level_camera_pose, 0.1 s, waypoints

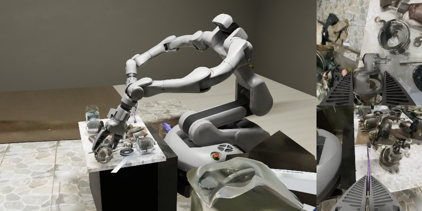R -159 788 2019, 8 79 -61, -99 -1 -14, 5. L -277 771 1461, -48 86 -19, 75 51 43, 83. Camera 823, 0 34 94, 100 0 0
R460697755508579439401499486005 L431693615452586481575551543083

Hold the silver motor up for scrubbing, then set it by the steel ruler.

R461699756508579439401499485000 L431693614452585481574552543042
